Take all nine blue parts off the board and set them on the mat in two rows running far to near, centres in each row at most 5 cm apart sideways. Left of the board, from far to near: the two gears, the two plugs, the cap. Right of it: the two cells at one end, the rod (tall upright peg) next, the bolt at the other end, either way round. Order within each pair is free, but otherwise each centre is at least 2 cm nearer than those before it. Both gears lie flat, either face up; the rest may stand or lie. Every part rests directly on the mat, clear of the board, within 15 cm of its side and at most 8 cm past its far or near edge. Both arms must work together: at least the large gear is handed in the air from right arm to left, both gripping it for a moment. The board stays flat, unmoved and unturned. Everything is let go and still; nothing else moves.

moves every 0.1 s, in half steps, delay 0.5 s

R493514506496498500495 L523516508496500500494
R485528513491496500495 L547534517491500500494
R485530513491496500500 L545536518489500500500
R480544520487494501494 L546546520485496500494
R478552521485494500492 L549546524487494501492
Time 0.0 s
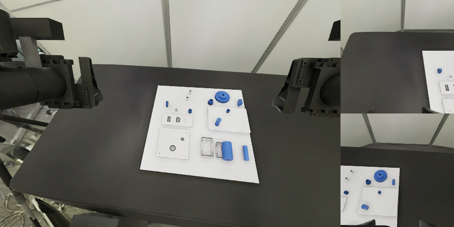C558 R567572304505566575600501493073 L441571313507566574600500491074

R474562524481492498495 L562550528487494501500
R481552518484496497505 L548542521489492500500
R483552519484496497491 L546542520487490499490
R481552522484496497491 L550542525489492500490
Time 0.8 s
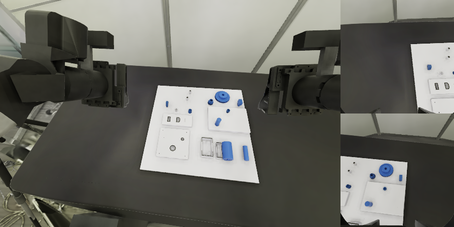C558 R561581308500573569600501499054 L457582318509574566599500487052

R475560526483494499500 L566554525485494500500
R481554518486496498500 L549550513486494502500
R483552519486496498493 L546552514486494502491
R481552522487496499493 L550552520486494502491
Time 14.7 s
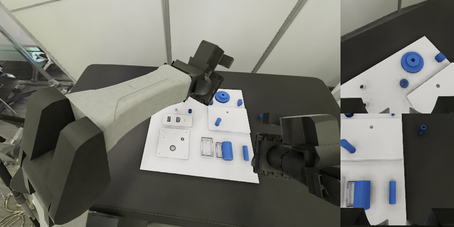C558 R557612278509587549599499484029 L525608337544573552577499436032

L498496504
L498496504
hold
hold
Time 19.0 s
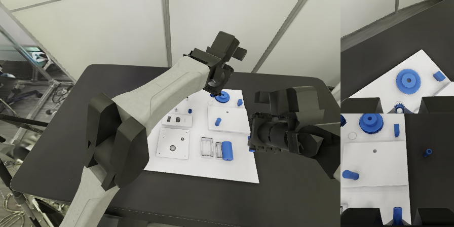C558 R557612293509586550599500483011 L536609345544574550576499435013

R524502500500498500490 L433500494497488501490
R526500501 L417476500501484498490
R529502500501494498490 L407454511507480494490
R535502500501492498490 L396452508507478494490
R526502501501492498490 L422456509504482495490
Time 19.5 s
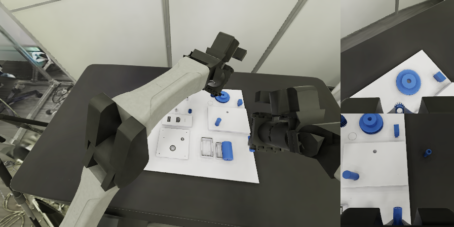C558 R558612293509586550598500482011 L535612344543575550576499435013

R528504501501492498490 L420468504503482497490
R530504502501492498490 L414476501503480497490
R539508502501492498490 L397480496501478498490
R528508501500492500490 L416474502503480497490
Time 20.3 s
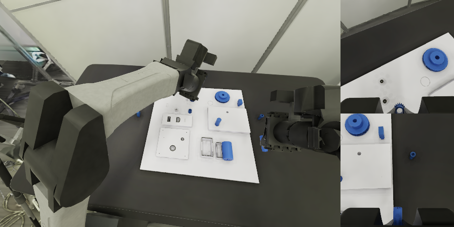C558 R569612293509586550599499484011 L512613343536576553584498445013

R518534495493494501490 L415476499504480500490
R516540494493494501490 L414478497504480500490
R518544493493494501490 L399480495503478499490
R514542489491496500490 L415478499505480498490
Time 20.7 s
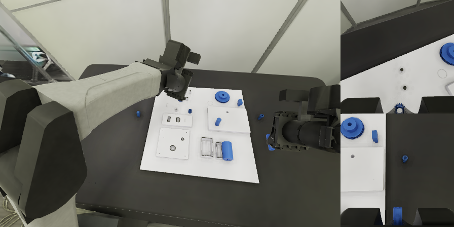C558 R573611294508585552599500485011 L502612344533576556587498451013

R505548483488496501490 L415480499505482498490
R504554482488496501490 L415484495505482498490
R504560480488496501490 L401488491503480499490
R502556477488498501490 L422486494504484500490
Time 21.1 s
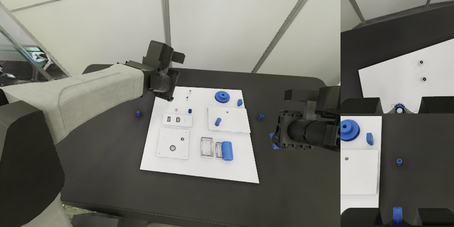C558 R577612295508584553599500487011 L490612344528576558591499458013

R500554476488498503490 L426498494504486500490
R499554478490498502490 L425510491504486500490
R498554479490498502490 L425516486502486501490
R496556474488498503490 L438530488502488501490
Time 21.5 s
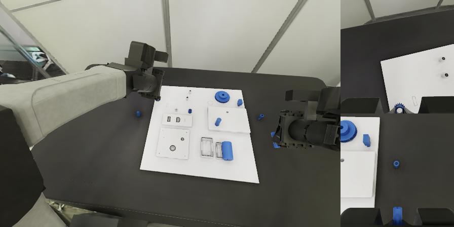C558 R579614297507584554599499488011 L476612345522576561595499468013

R495558476488500503490 L461540489504494500490
R497554477488500501490 L477542488
R498552475488500503490 L479546482
R498544475488500501490 L481536483
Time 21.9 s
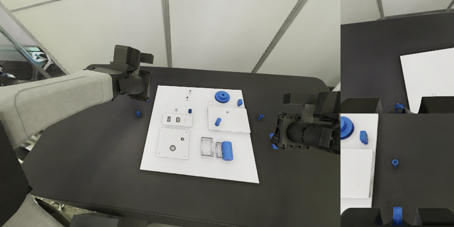C558 R579618297507584554599499489011 L465615345517576563597499476013

R497540477488500501490 L482530481495498502490
R497538477488500501490 L481524483495498502490
R497536477490500502490 L482520486
R497536477490500502490 L482520486
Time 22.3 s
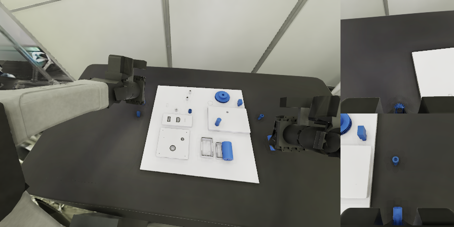C558 R579620296507584554599499489011 L463618346516573566597499477013

R497536477490500502490 L482520486
R498528479490500502520 L486516487496498500520
R500516489496500500520 L492506492498498499520
R501504498498500499519 L499500497500500500518
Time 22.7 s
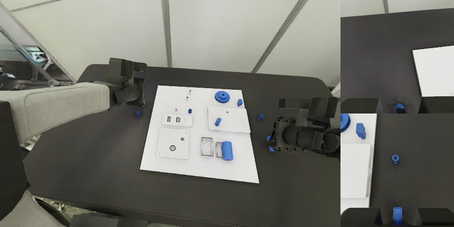C558 R579621296507584554599499489011 L463620346516573566597499477012

hold
L502496501
L502496501
R500478496 L500466496
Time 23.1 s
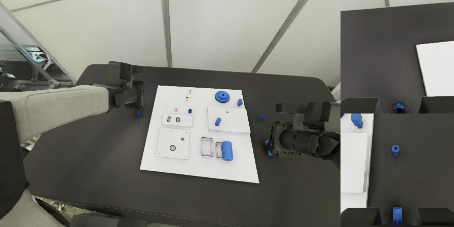C558 R578625294506586550599500489032 L460623344515575565598499479034

R500454491 L499436488
R489422486504500502500 L528406477500508500500
R481390494512500503500 L561372481505516498500
R468392508521502507506 L585384492510520498500
R453412512523502512506 L606410492510526498500
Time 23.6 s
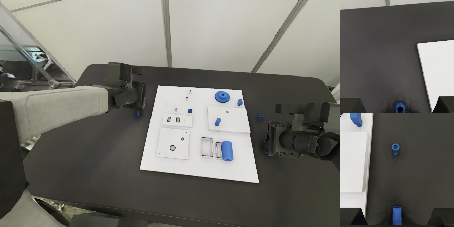C558 R578626293506587549599500489032 L460623343515575564598499479033

R436438500516502518505 L603442484504526502500
R445454500511502516500 L573460489502518501500
R442460498512504518507 L571464492502516501500
R435464493511506520507 L577470488499518502500
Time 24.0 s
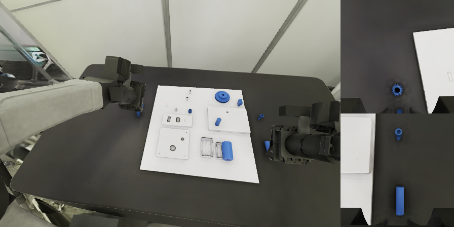C558 R576619286504590543599501489033 L462616336515581557597499476033

R425466486512506523500 L594476480497522503500
R439476484507506518500 L577484488499518502500
R437484479504506521506 L576488488497516503500
R433488479504506521506 L576488486497518503500
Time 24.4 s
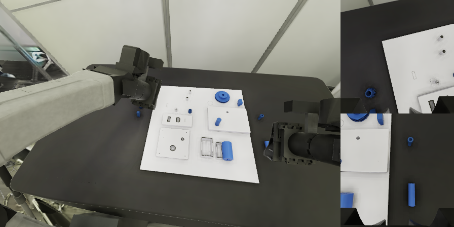C558 R569612284498588548599508489041 L476609332522582554593500463033

R429486477505504524500 L584486487497518503500
R438486481504506521500 L578486487497518501500
R451494492503506517500 L564494498500512500500
R459502499502506514500 L552502506500510500500
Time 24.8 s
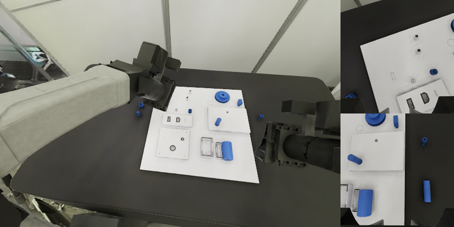C558 R560608283492586551598516489047 L487608328525584548589500454033

R465506504503506512500 L545506507500508500500
R472504505502504510500 L542506503500508500500
R475504502500504509500 L540502503500506500500
R478506501499504508500 L540498504501506498500
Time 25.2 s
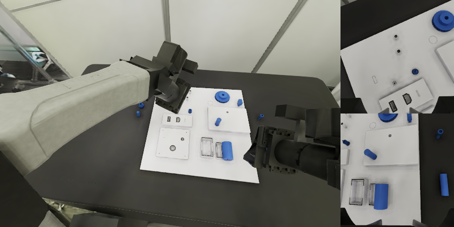C558 R552608280486584552597523489051 L497608326527586543585500447033

R479508502499502506500 L537496505501506498500
R479508502499502506500 L536498503501506498500
R479508502499502506500 L536498503501506498500
R482506501498502505500 L532496501
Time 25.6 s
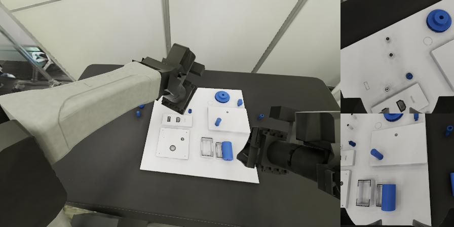C558 R548609281483583554596527488051 L501611326528587541583500444033

R487502499 L528492501
R490500498 L524490500
R489498500 L522488499
R489498500 L522490499
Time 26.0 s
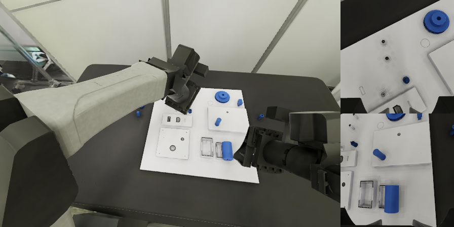C558 R546610282482582554595528488051 L504613327528587540582499443033

R490498498 L522490499
R494498499 L520492500
R496498500 L511496500
hold
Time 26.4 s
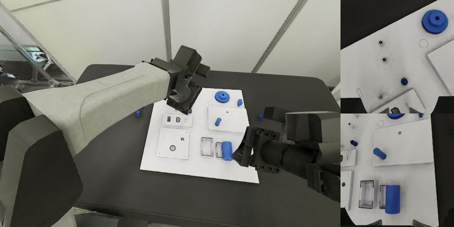C558 R546611282482583553595529488051 L505613327528587540582499443033

hold
hold
hold
hold
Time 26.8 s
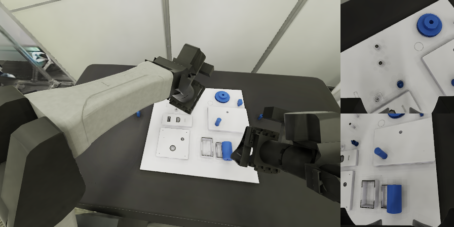C558 R545611282481583553595530487051 L508612327530587540581499441033

R493518516 L510520513
R488536532 L520540524
R485552535 L524554530
R488560527494500499500 L525558528
R492548523 L522542525
R496538518495502498500 L521528522
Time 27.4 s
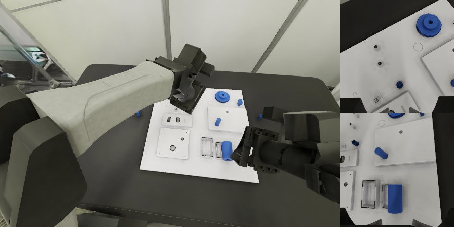C558 R544611283481581555594531488051 L508612328530587540581499441033

R499524508495502498500 L515510515
R503514503 L511502509
R505506502 L507498505
R505504504 L507498503
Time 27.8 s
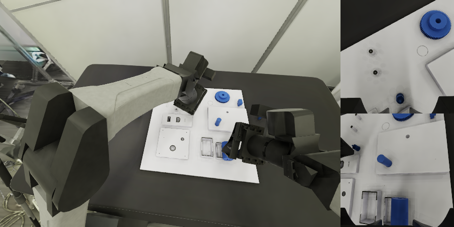C558 R541618290479581555594532490051 L511622332529588538581499441033

R507504503 L505498502
R507504503 L505498502
R505504502499502497468 L504498502501500498467
R505502504501502498468 L502500501500500500467
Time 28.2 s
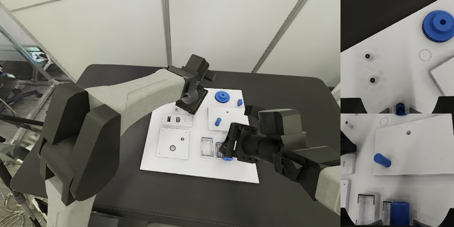C558 R540621290478582553594532489051 L512624334529588539581499441033

R503500503501502498481 L502500501500500500482
R499498502500500500490 L500500500500500500491
R499498502500500500490 L500502500500500500491
R499498502500500500490 L498502499500500500491
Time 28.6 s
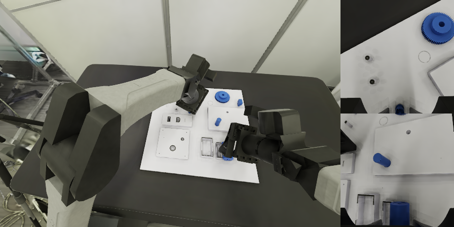C558 R540621290479582553594532489038 L513624334530587539581499441018

R498486504 L500490500
R497474507 L499478502
R495452515 L502456505
R492430527506500501490 L505438509
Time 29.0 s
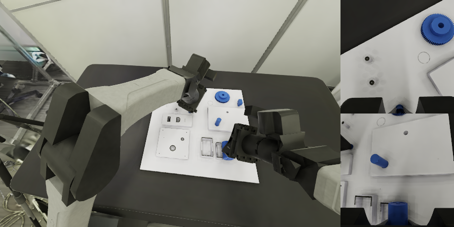C558 R541622291480582553594530488029 L513623334530587540581499441010

R490422533510500502490 L507438510
R491424531512500503490 L507446510
R493444521510500502490 L503470503
R495458517510500502490 L500490500
R497468512510500502490 L497504497
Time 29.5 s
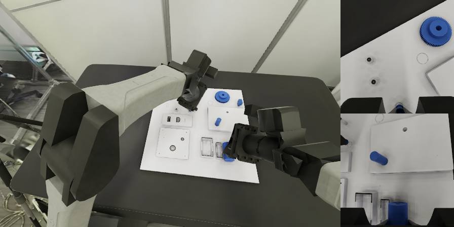C558 R540618290481585549595530486029 L513618335529587539581499441010

R498470510508500501490 L495508496
R498470510509500500490 L495506496
R497470512509500500490 L495504496
R497474512511500500490
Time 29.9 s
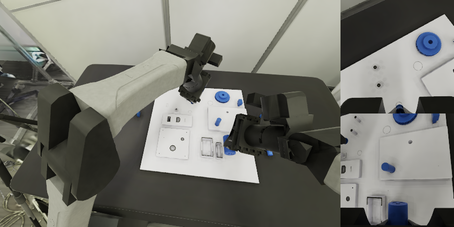C558 R540613293480584550594530487029 L515610336531586541581499441010

R499484506506500501490
R501494503
hold
hold
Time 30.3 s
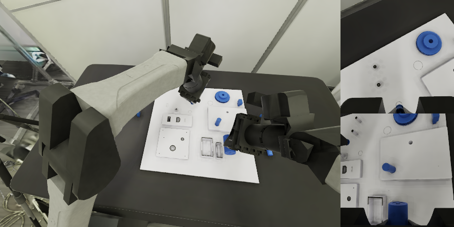C558 R539612293480584551594530487029 L514611336530587540581499441010

hold
hold
R519502491500500496490 L473500488500496500491
R537502481498500490490 L444500473500490500491
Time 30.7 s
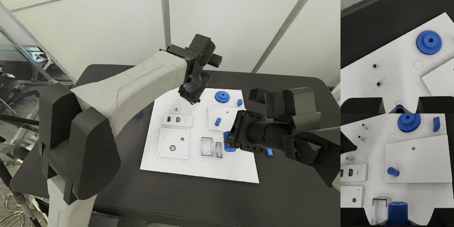C558 R539609294480582553594531488029 L514611336530587540581499441010

R538502479498498490490 L439498469497490501491
R551504474499498487490 L432476472503486499491
R558508467498496484490 L421460480509484495491
R566512459496496481490 L406462476508480497491
R551522464494496484490 L426468485506484496491
R551528459492494483490 L427476481505484498491
R556530453490494483490 L422482474505484498491
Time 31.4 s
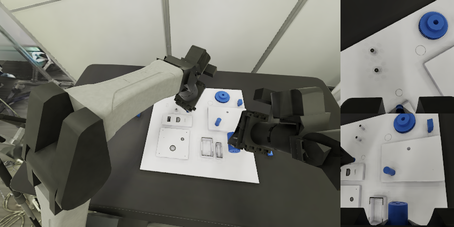C558 R542608293482582554595529487029 L510616330527589536582499442010

R565528448491494481490 L408484466504482500491
R549526458491494485490 L427478481507484499491
R548528456491494485490 L427478481507484499491
R553530454489494484490 L421482476507482499491
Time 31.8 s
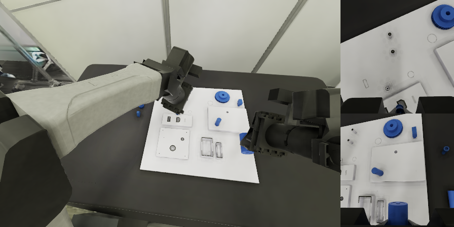C558 R551606290488582555597523487029 L498613326526588540586498448010

R563530447488494482490 L405486467504480500491
R545528459491494485490 L426486478506484501491
R540534459490492487490 L428488479506484501491
R541542457490494487490 L424492473506484501491
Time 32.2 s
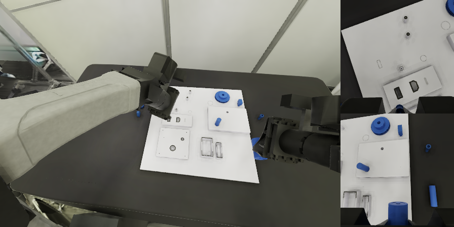C558 R560606286494583555598516487029 L488613321524588541589497454010

R549546454489494486490 L407494463504482502491
R534540463491494490490 L427492477506486501491
R526546470493492490490 L434504477506488501491
R522556470492494492490 L431520474505488502491
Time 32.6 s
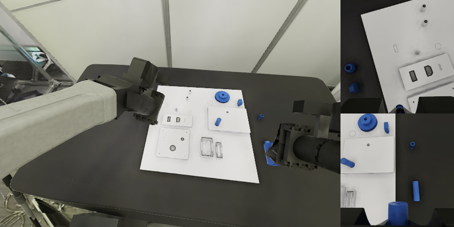C558 R568606282500584554599509487029 L477612316521588543592497460010

R519560467489494495490 L429526468503488503491
R511564470490496498490 L445538476503492503491
R504566476492494499490 L464548486505496502491
R498568475488496501490 L475550487
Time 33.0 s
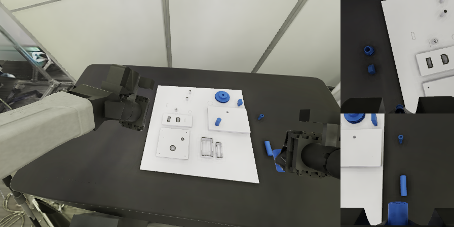C558 R574609279504585553599504487029 L467613312518588545595497468010

R495566472486496502490 L480546487
R495552472486498502490 L482532487
R494540473488498503490 L483522488
R495534476488498501490 L483514490
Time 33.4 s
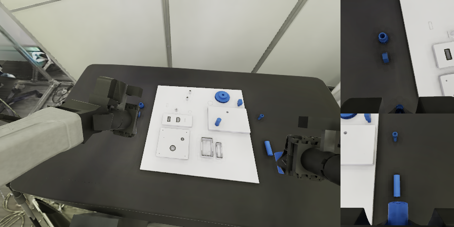C558 R577614278507583555599500488029 L459618309515587547596498473010

R495532476488498501490 L484512493
R495532476488496501490 L483512490
R495532476488498501490 L483512490
R496526479490498502521 L486508492499500502521
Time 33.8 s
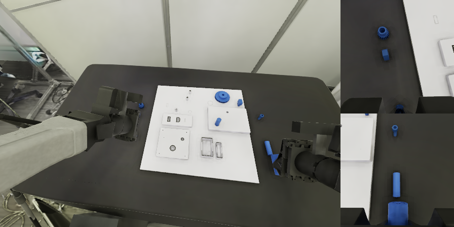C558 R577619278507584554599500488029 L459623308515586548596498473010

R499516488496498500521 L492502499500500500521
R501506494498498499516 L497498501502500501519
R502504496 L499496502
L502496501
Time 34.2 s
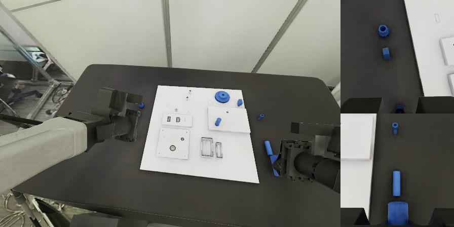C558 R576621276506585552599500489029 L457625307514587547597499474010

hold
L502496501
R499470493 L499476493
R497440488 L496458485
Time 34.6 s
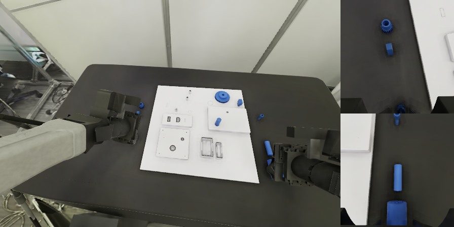C558 R576623275506586550599500490051 L456625307514587547597499474031

R490406528507498499500 L494424473
R486376586519496496500 L494400473
R477402606519494497500 L498394486508500497500
R467442599509498500500 L501396503512500497500
R466474588504500502500 L501406503512500497500
